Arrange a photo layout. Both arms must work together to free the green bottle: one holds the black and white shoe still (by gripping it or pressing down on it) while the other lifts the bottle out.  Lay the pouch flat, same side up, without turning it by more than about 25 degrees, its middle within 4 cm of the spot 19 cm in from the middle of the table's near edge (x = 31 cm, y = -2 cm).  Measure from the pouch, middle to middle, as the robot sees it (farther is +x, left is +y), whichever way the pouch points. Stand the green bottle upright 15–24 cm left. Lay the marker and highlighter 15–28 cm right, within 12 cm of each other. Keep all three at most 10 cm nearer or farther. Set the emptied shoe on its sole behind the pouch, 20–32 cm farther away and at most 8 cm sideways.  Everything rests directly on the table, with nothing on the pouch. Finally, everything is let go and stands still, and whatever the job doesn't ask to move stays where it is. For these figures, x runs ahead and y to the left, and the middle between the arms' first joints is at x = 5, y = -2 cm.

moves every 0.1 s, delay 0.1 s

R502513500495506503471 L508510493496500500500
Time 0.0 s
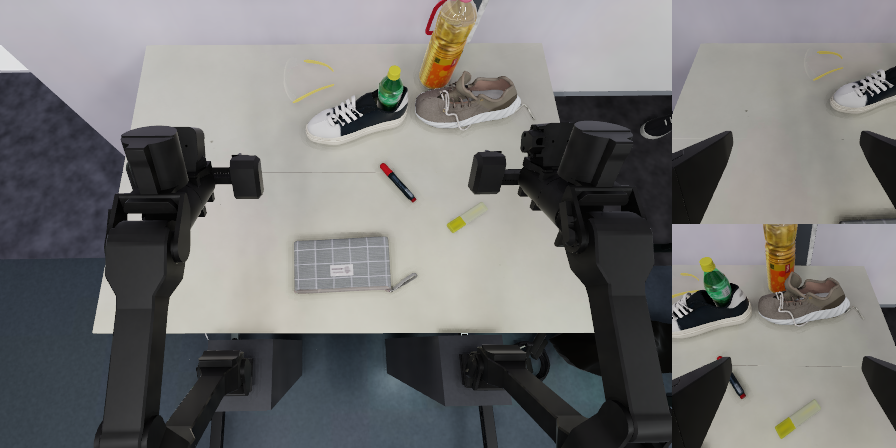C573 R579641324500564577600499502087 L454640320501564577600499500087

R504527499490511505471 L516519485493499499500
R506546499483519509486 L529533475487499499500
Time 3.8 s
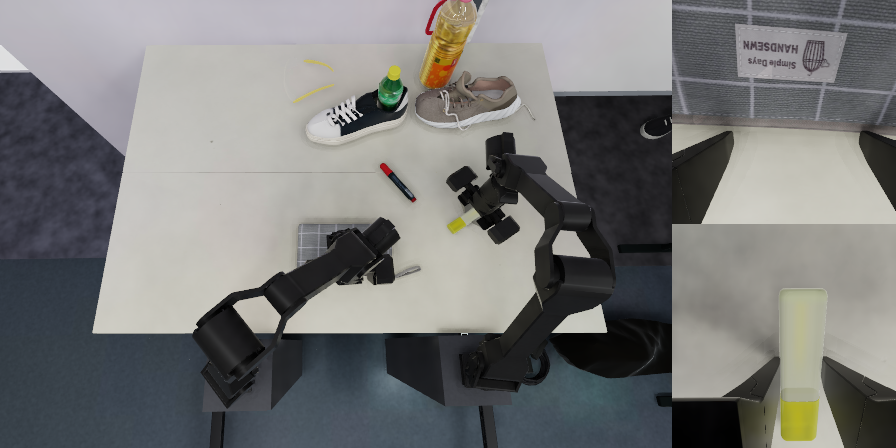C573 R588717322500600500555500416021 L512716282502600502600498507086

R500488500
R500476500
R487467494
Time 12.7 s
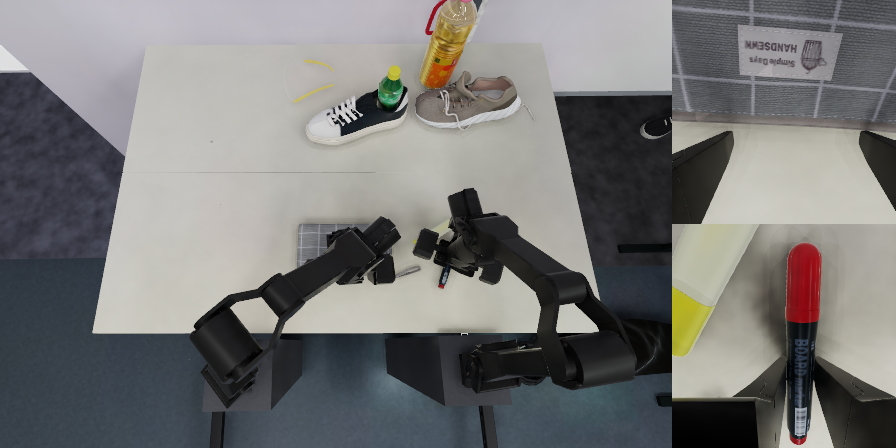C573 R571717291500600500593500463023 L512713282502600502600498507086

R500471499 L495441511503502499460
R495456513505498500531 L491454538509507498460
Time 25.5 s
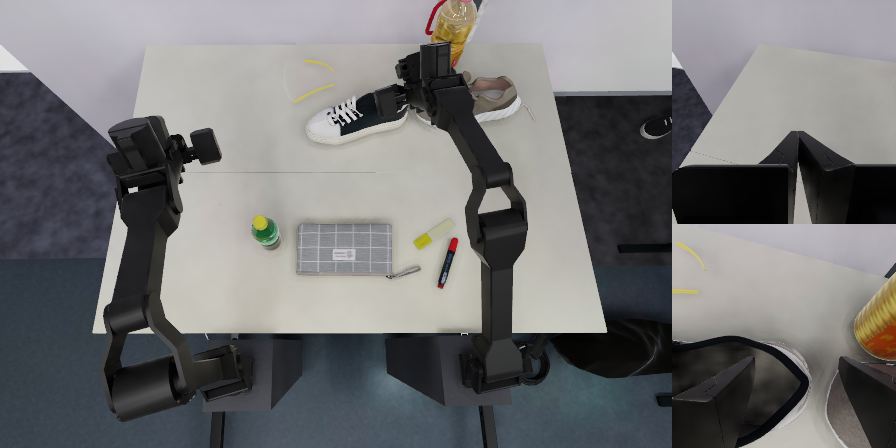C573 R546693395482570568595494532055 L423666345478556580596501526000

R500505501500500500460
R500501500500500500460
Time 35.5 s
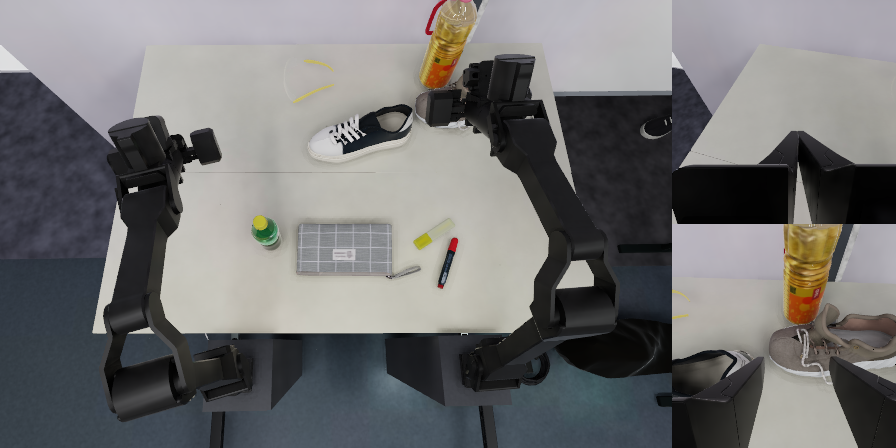C573 R569662368494563578600500507043 L423666345478556580596501526000

R498498499
R498498499
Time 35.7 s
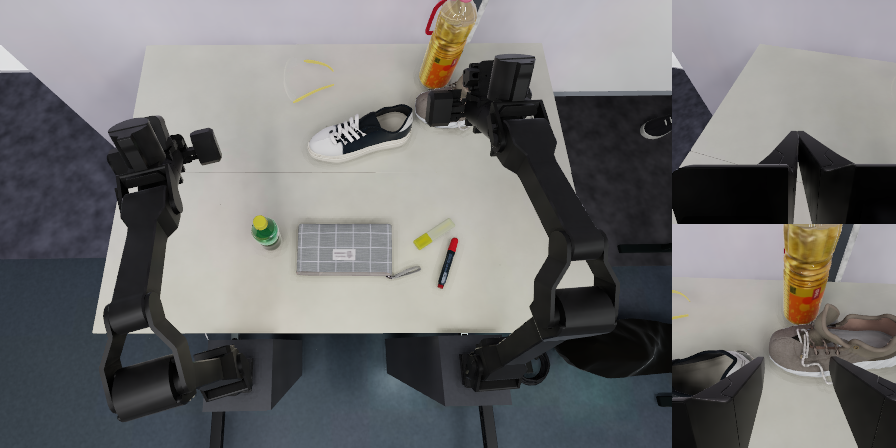C573 R569662368494563578600500507043 L423666345478556580596501526000

R498499500
R498498500
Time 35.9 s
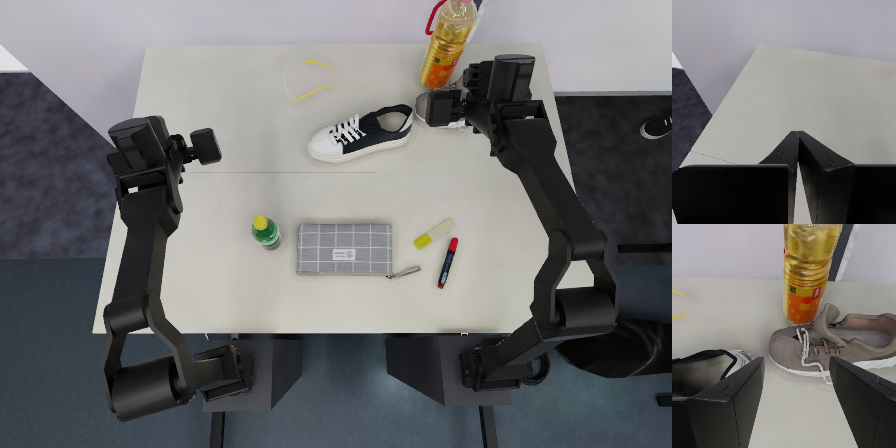C573 R569662368494563578600500507043 L423666345478556580596501526000

R498498499
R498499500
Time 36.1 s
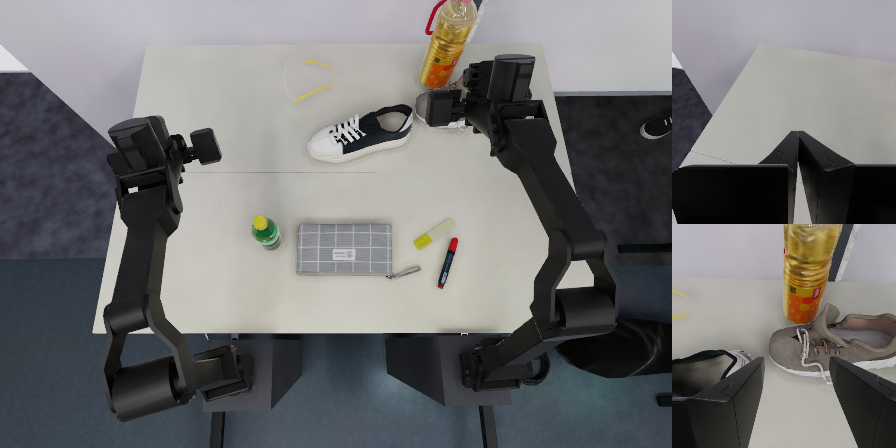C573 R569662368494563578600500507043 L423666345478556580596501526000

R498498500
R498497500
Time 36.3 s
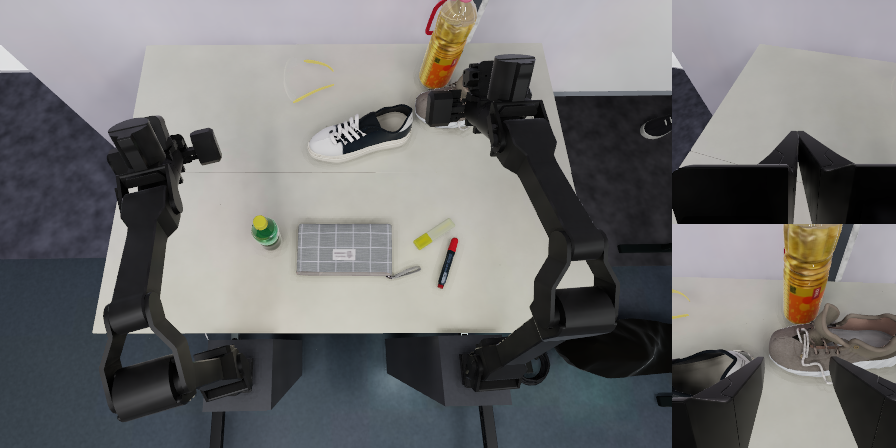C573 R569662368494563578600500507043 L423666345478556580596501526000

R498498499
R498498500
done
